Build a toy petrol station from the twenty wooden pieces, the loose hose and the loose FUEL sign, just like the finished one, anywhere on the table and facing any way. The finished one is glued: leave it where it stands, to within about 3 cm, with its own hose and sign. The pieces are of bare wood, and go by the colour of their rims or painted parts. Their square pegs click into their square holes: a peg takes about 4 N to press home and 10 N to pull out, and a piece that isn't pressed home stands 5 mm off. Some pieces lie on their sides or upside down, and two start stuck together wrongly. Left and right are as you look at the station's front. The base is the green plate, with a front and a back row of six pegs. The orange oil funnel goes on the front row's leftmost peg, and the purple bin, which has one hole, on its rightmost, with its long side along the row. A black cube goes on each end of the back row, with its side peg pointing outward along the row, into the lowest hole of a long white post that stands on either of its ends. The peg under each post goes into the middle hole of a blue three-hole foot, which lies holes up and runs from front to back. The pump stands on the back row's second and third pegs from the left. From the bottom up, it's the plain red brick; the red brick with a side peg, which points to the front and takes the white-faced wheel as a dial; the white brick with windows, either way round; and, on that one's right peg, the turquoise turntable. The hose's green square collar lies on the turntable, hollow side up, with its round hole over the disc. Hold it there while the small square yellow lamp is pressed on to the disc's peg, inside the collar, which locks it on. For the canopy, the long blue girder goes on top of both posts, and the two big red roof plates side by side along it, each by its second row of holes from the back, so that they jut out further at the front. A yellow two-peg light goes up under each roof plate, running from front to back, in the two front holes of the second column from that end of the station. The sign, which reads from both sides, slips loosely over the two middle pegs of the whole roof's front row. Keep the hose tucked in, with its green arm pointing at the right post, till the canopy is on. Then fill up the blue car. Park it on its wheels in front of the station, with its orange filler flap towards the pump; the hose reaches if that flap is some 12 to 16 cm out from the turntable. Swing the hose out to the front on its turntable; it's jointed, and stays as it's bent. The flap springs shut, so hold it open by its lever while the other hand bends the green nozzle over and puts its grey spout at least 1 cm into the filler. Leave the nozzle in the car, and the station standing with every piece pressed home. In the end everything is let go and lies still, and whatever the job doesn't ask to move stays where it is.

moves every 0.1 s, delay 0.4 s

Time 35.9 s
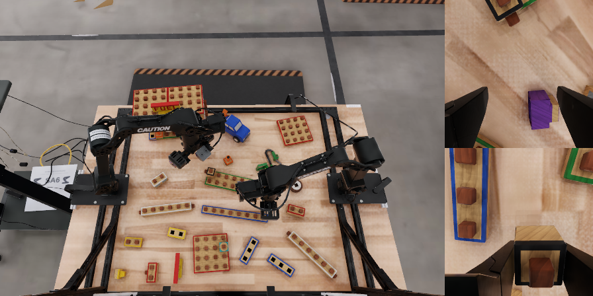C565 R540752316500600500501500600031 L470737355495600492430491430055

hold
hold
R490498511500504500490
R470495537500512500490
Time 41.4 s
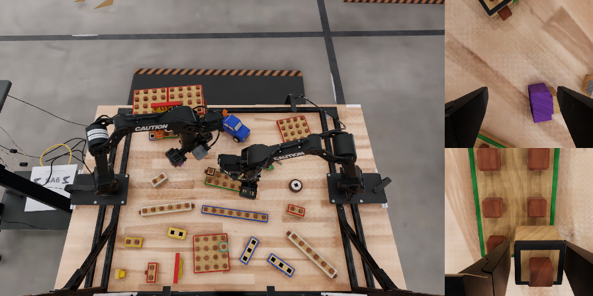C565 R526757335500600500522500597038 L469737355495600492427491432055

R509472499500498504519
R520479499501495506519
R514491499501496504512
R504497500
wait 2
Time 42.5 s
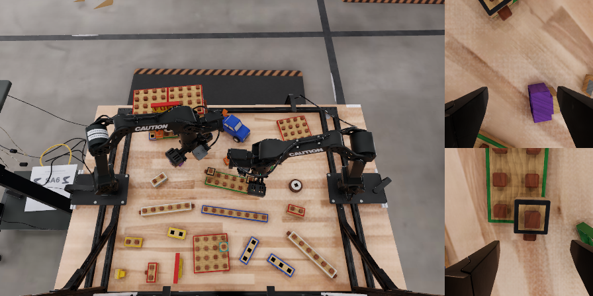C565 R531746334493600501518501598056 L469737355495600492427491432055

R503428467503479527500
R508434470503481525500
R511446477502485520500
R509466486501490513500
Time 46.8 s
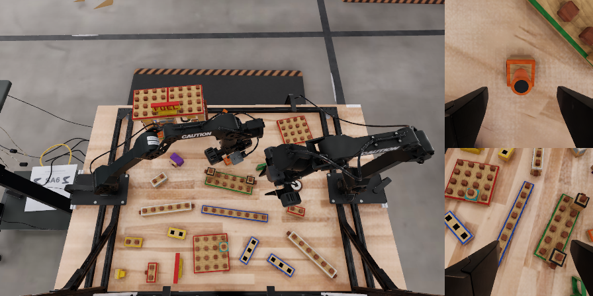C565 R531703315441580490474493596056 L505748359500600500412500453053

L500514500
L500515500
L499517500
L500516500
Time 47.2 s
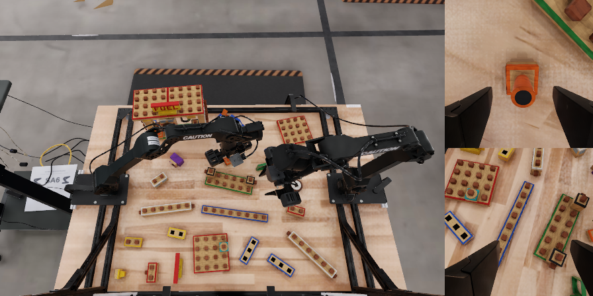C565 R531702315441580490475493596056 L505754359500600500412500453048

L500514500
L500508500500500501470
L500503500500500501470
L500501499500500500480
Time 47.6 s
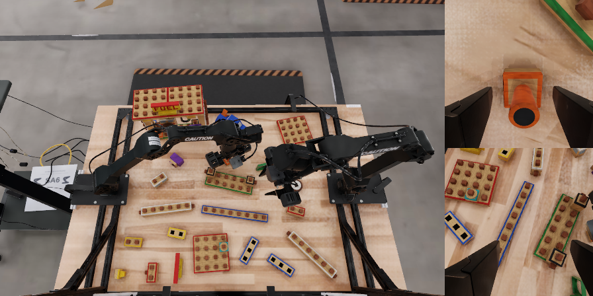C565 R531702315441580490475493596056 L505760359500600500412500453048

L500500499500500500487
L499501500500500500487
L500501500500500500487
L499483500
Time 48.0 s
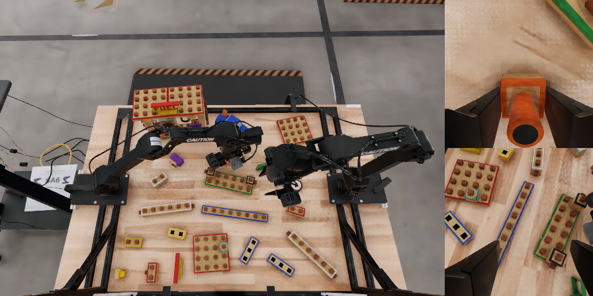C565 R531702315441580490475493596056 L505762359499600500412499453031

L499465500
L487460485500508500490
L475463469500517500490
L468466460501521500490
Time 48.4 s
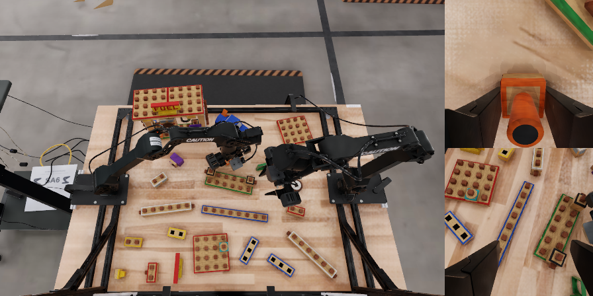C565 R531702315441580490475493596056 L506760359500600500412500453031

L468467460500521500490
L468466462500520500490
L467466462500519500490
L480480477500512500490
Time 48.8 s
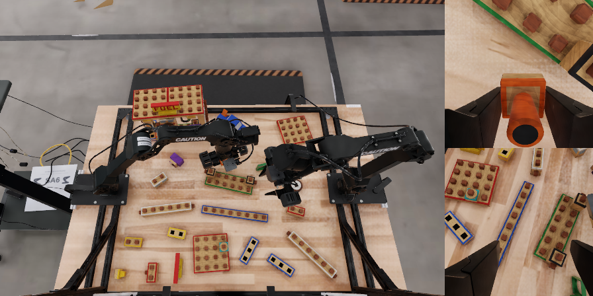C565 R531703315441580490475493596056 L497744349499600500405499470031

L493494492500504500490
hold
hold
hold
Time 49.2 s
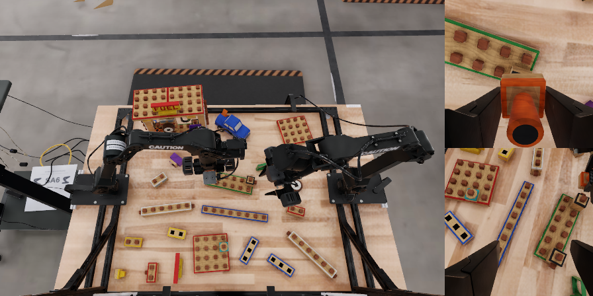C565 R531703315441580490475493596056 L487733336499600500400499492031

hold
hold
hold
L501512500500505500490
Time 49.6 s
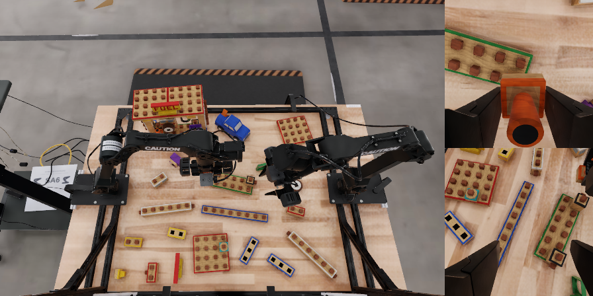C565 R531703315441580490475493596056 L486732335499600500400499494031

L502538499500517500490
L499559497500526500490
L497552496500524500490
L498525498500512500490
L499505499
hold
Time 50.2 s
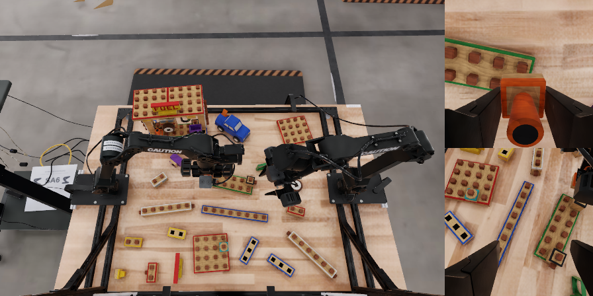C565 R531703315441580490475493596056 L486745335499600500401499513031

hold
hold
hold
L502501503
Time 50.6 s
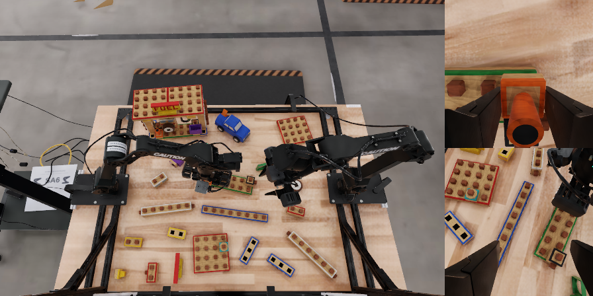C565 R531703315441580490475493596056 L486751334499600500403500524031

L503503507
L502503506
L501504502
L501504500
L500506499
L499506500
L499507500
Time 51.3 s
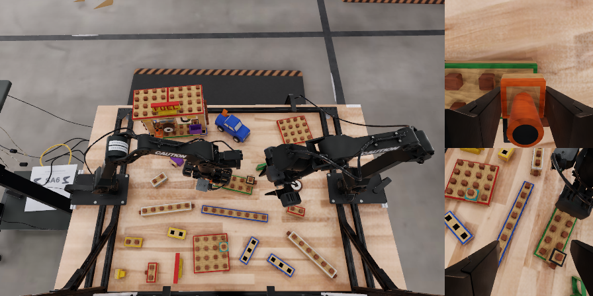C565 R531703315441580490475493596056 L486752336500600500403500523031

L500507500
L500507500
L499506500
L499505500
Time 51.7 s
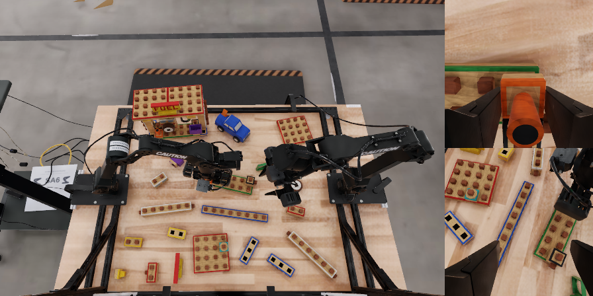C565 R531703315441580490475493596056 L486754336500600500403500523031

L499505500
L499505500
L499505500
L499505500
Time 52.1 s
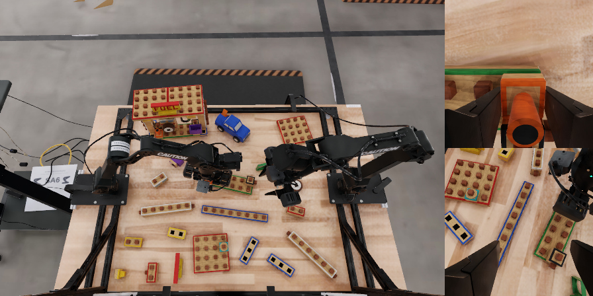C565 R531702315441580490475493596056 L486756336500600500403500523031

L498505500500500501490
L498505499
L498504500
L497505499499500502490
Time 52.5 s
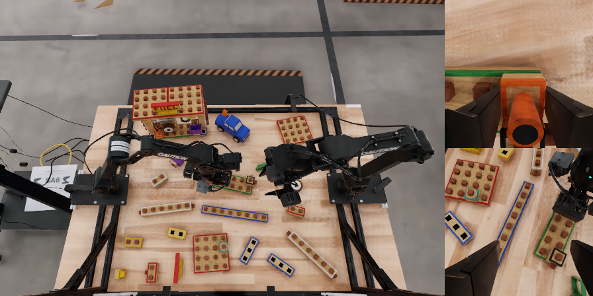C565 R531702315441580490475493596056 L486757336500600500403500523031

L498504499
L498503499
L500500500500500500490
L502497500500500499490
hold
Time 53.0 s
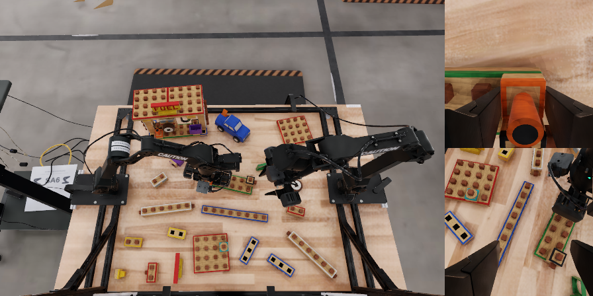C565 R531702315441580490475493596056 L486758336500600500403500523031

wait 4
L500501500500500500514
L500500500500500500507
hold
hold
hold
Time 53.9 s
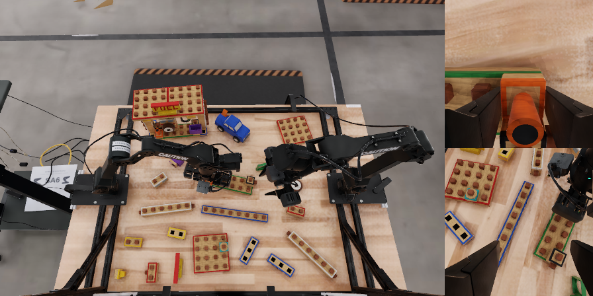C565 R531703315441580490475493596056 L486757336500600499403500523032

hold
hold
L500485500
L500471500
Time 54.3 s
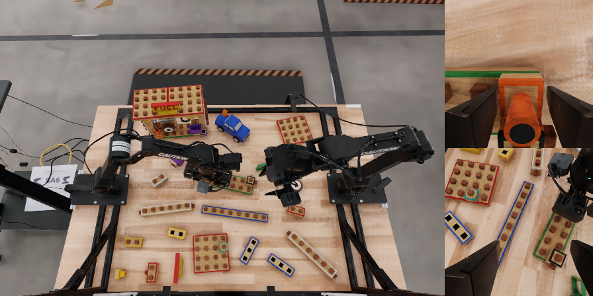C565 R531703315441580490475493596056 L486757336500600499403500523038

L494468503502503499518
L488472506504507498518
L491485505503505498512
L497495502
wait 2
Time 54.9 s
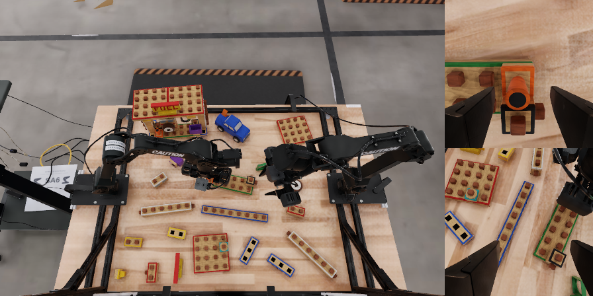C565 R531703315441580490475493596056 L485748336501600500403501526049

hold
L497500502501501500500
L491500507502503499500
L484499513503506498500
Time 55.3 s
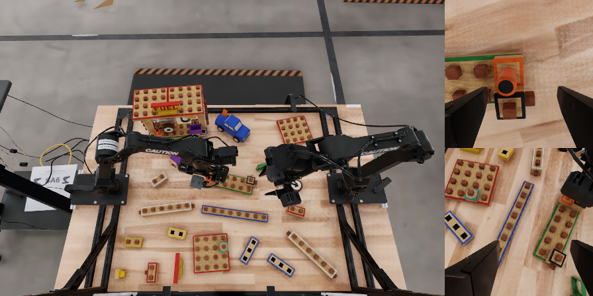C565 R531703315441580490475493596056 L483745337502600502404501529056

L477499517504509497500
L469501520505510497500
L463503521506511496500
L458506520507512497500
L457508519508513497500
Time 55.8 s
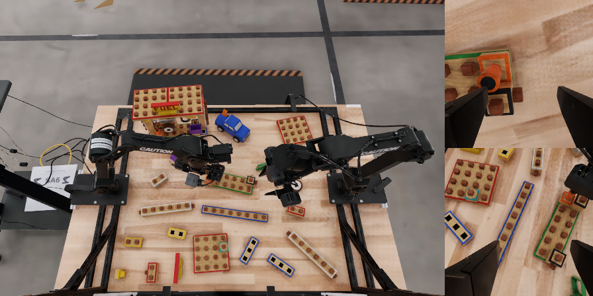C565 R531703315441580490475493596056 L478745341505600505407503536056

L459510516508512497500
L462511513507511498500
L467511510506509499500
L474509506505507500500
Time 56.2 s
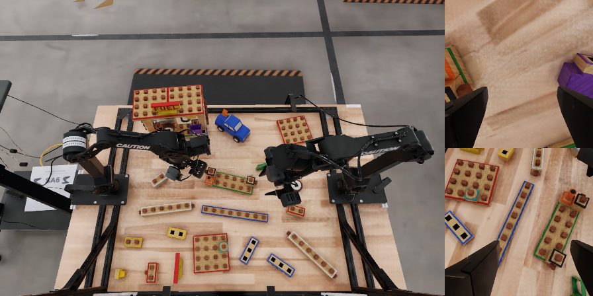C565 R531703315441580490475493596056 L464746347511599511413504549056

L484506503504504500500
L493502502
hold
hold
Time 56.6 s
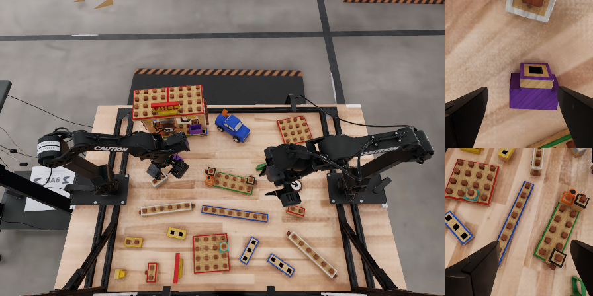C565 R531703315441580490475493596056 L448750352515597518422501563056

hold
hold
L502506501500500500492
L503512502500500500492
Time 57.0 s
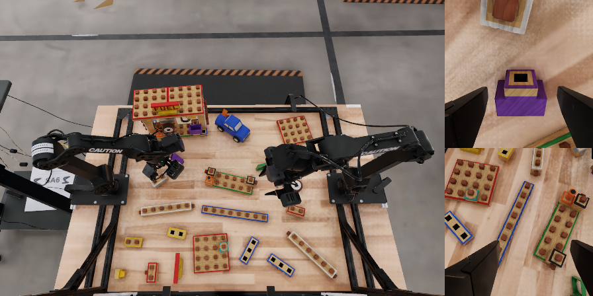C565 R531703315441580490475493596056 L446751352516597520423500563056

L502515503500500500495
L502514503
L503513503
L502512503
L502511503
L501509502
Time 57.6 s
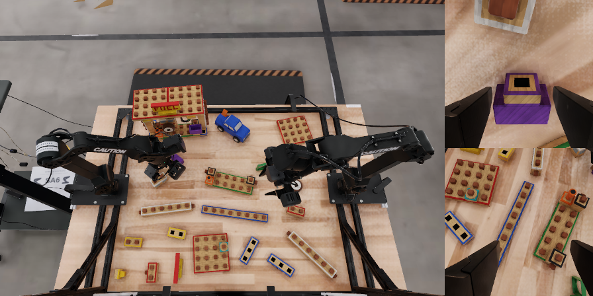C565 R531703315441580490475493596056 L447755353516597520423500563049

L501504501500500500469
L500502500500500500469
L499501500500500500480
L499501499500500500488
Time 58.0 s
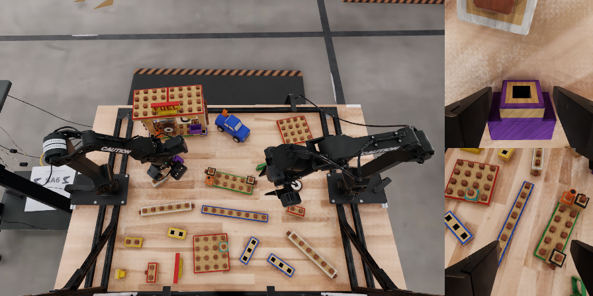C565 R531703315441580490475493596056 L448760355516597521422499563049

L499501500499500500488
L499501499499500501488
L500482499
L500465500
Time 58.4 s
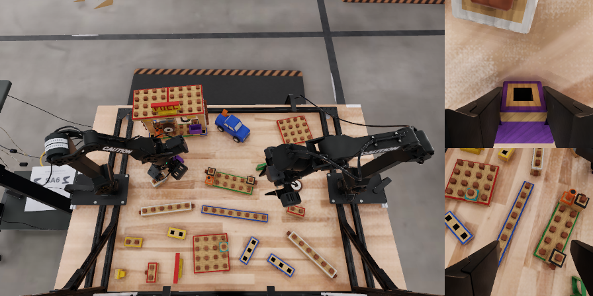C565 R531702315441580490475493596056 L448760355516596521422500563031

L499474500
L500491500
hold
hold
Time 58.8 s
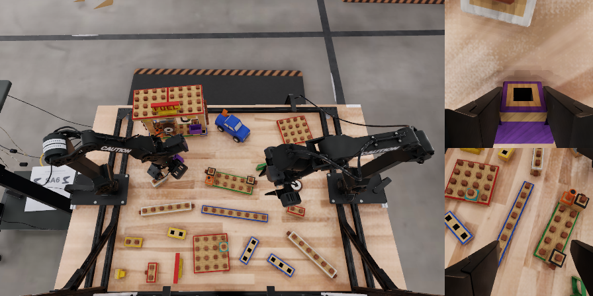C565 R531702315441580490475493596056 L448756354516597520423500563031

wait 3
L511494499503504497490
L540475494511514488490
L571449480519524478490
L587425462523529470490
L581412445521529467490
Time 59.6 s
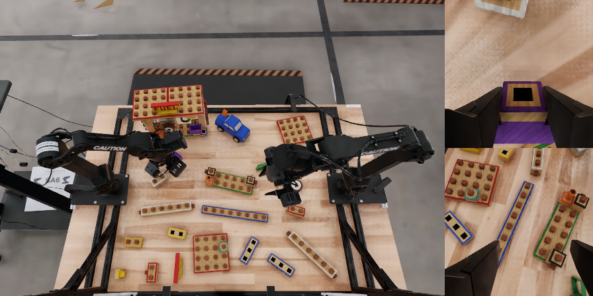C565 R531703315441580490475493596056 L449751354516597520423500564031

L560417443516524470490
L534443458510515480490
L512475482504506491490
L502495496
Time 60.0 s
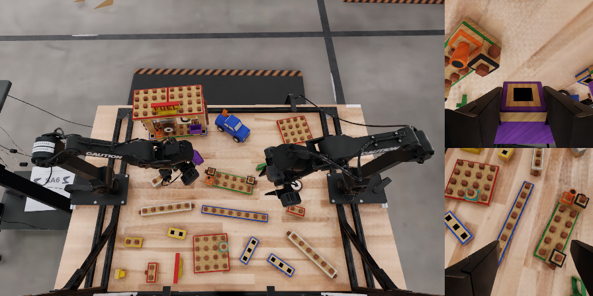C565 R531703315441580490475493596056 L476730344553579531448501586031

hold
hold
hold
hold
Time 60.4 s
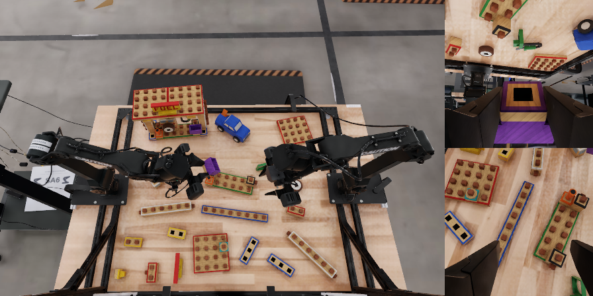C565 R531703315441580490475493596056 L488711330575560527466500594031

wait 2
R492499502498499501500
R470498508495498505500
R446496519492496509500
R432495533492494514500
R433495545493493516500
R446498547495493515500
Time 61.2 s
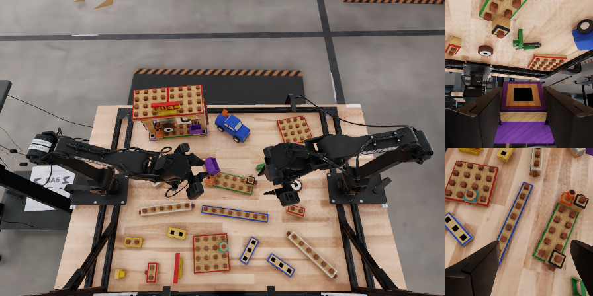C565 R528703316440580489475495597056 L488711330575560527466500594031

R467498534498496511500
R487499514500498505500
R497499501
hold
